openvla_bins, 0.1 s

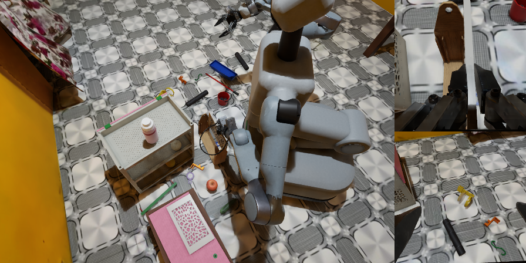R 113 -583 1297, -81 43 41, -22 -86 47, 101. L 120 -31 1309, -28 -21 94, 92 -34 20, 9. Camera 1366, 0 -50 -87

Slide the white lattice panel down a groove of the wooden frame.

128 128 128 128 128 128 255 128 129 129 128 128 128 0
